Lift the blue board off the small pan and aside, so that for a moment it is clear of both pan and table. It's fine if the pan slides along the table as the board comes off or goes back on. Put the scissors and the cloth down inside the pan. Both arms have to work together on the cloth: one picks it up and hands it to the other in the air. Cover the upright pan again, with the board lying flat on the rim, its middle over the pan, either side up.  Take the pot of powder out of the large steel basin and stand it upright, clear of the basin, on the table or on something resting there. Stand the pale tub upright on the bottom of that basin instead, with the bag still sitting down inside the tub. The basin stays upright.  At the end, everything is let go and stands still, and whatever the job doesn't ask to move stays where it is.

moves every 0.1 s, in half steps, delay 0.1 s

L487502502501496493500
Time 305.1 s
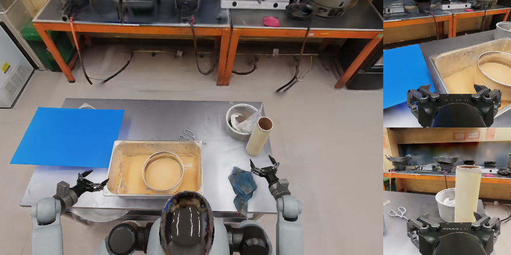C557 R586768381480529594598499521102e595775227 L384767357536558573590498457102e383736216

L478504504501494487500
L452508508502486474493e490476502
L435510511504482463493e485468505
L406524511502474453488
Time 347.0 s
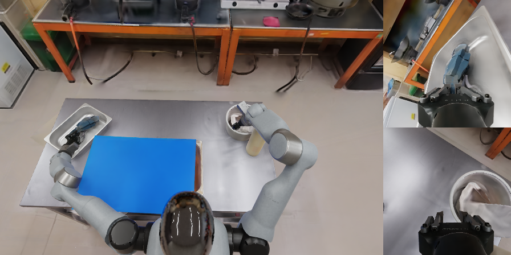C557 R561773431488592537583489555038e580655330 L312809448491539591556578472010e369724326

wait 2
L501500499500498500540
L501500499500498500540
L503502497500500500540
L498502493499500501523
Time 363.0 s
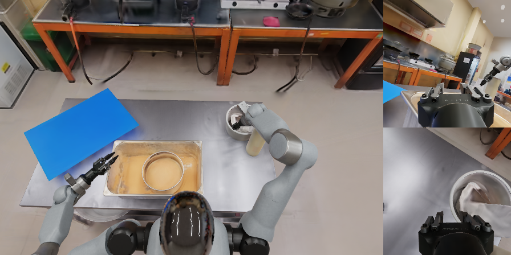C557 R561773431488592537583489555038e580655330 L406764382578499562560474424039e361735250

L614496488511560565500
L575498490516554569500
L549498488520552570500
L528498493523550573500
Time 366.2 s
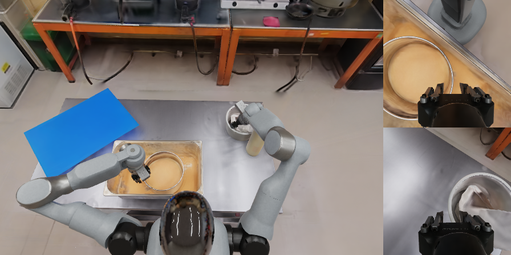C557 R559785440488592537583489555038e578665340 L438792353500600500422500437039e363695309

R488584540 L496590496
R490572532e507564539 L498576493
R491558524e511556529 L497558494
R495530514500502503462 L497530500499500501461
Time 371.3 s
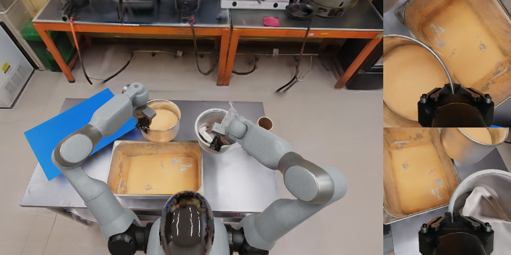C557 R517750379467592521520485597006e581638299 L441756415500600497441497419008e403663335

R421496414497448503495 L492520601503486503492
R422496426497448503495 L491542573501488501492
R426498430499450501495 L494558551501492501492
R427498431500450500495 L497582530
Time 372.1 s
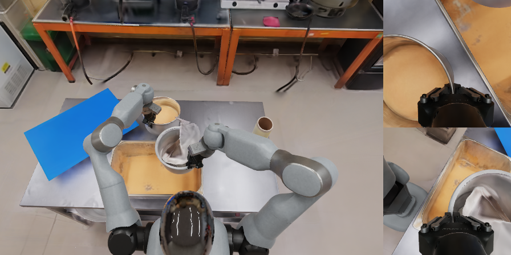C557 R489749352461592493450485585006e579641309 L440789433499600499447499415008e416678352

R466530469499478501495 L497586497
R482566481497488500495e501530561 L497560500
R489592485497494500495e506544576 L497544503
R496608483 L499532507
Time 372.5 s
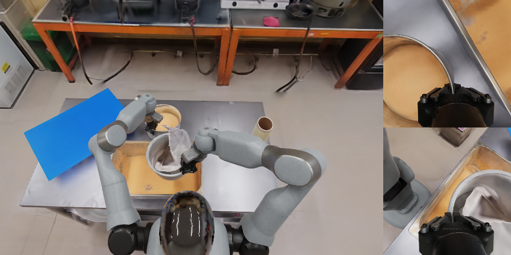C557 R486760350462592491443485581006e576645318 L440800432499600498447498415008e417684355

R498612485 L501528511
R502618486e497564584 L498526509499498501494
R504618487e504578588 L497528506e499526510
R498594485 L497518500e493518505
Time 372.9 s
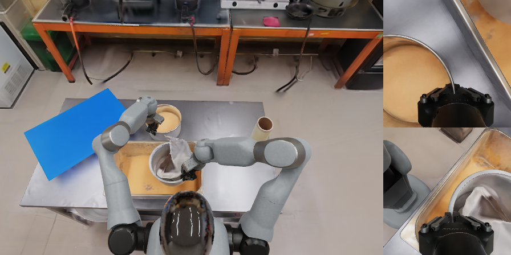C557 R486783350462592490443484580006e575655332 L441804435500600500447500415004e418688357

R498576487 L495514490
R500554492496498499495e508552542 L492512488
R501536493494500497495e519552536 L492512488
R494522495493502499495 L491512486
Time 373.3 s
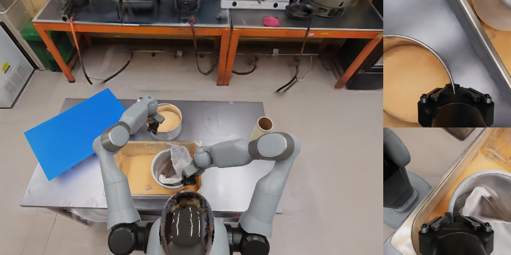C557 R486796349463592488442487581006e575665342 L442805436500600500448500415004e418689357

R495520493494500497495 L491512486
R497514494 L492510488
R500506494e512518508 L494510489
R501502493e516516506 L494508489
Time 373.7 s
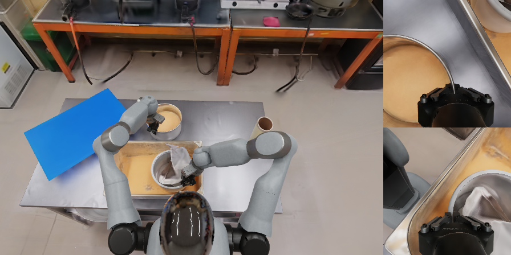C557 R485798349464592487442488581006e575668344 L442805436500600500448500415004e418690357

R500500492 L494506492
R501502493 L495504493
R501502493 L497504494
R501502493 L498502496
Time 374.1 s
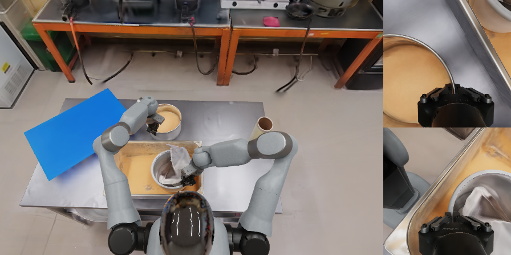C557 R485798349464592487442489581006e576669345 L441806435500600499448499415005e418690357

R501500493 L498502496
R501500496
hold
hold
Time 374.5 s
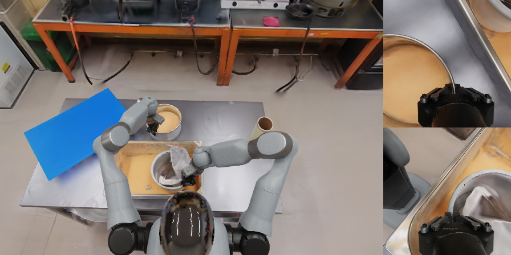C557 R485798348464592486442489581008e576670345 L441806434499600498448498415009e418690357

hold
R500500500500500500525 L500500500500500500535
R500500500500500500525 L500498500500500500535
R500498500500500500519 L505494507504500498527
R501496501500500500506e521518503 L506490511504500498509
R510476507e536510493 L505472510
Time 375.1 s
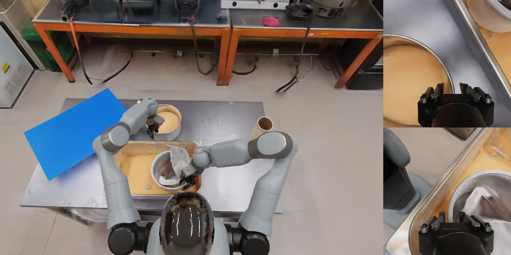C557 R486797348464592486442489581029e578669344 L440806433498600498448497415039e417689357

R515458508 L505452510
R528428517 L506418514
R536404520 L508396510
R539392525 L506386511
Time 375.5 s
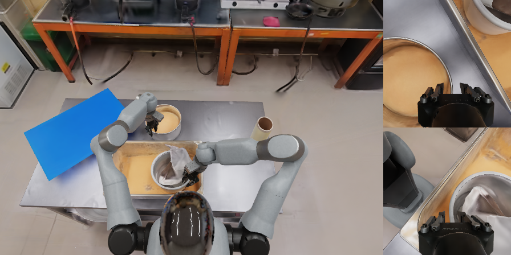C557 R491784350464592485442491581030e586667337 L440793433498600497448496415039e417683355

R539394525 L508388510
R531416523e544482451 L506412511
R522438520e534492466 L506434514
R510468512 L506466508
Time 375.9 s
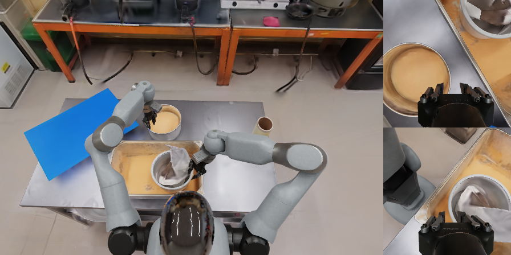C557 R498767352464592485442490581030e594661328 L440776433498600497448496415039e416676351

R502488510 L508482510
L509492508
L507494507
L507492507
L507492507
L506494505
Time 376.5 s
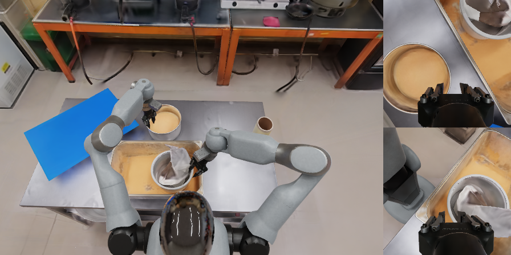C557 R498766354464592486442489581030e596661326 L440774433498600498448497415039e416675351

L503496506
L502498504
hold
hold
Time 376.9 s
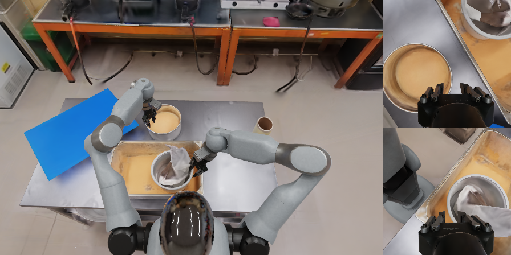C557 R498766354464592486442489581030e596661326 L440774434499600498448498415039e416675351

hold
hold
hold
hold
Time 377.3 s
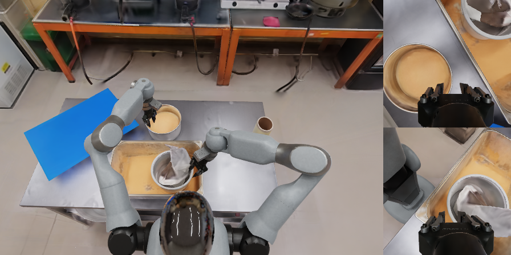C557 R498766354464592486442489581030e596661326 L441774434499600498448498415039e416675351

hold
hold
hold
hold
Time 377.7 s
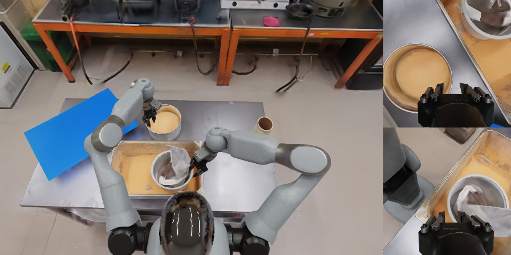C557 R498766354464592486442489581030e596661326 L441774434499600498448498415039e416675351

hold
hold
hold
hold
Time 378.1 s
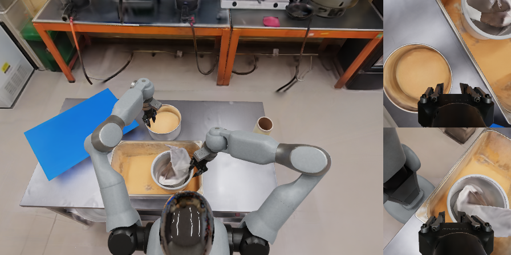C557 R498766354464592486442489581030e596661326 L441774434499600498448498415039e416675351

done
